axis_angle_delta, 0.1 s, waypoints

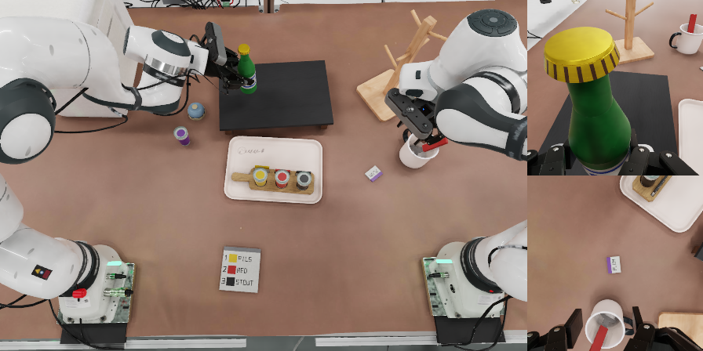R 307 -335 262, 0 0 -100, 83 56 0, 58. L 550 80 184, 15 -78 -61, -98 -19 1, 53. Camera -96 26 1037, 35 1 -94, -1 -100 -2

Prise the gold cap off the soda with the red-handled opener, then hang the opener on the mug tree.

right position: 0.0 0.0 0.0; rotation: 0.55 0.81 0.19 0.5; gripper: 5.9
left position: -6.1 -2.4 0.8; rotation: 0.08 -0.03 -1.00 7.8; gripper: 1.3
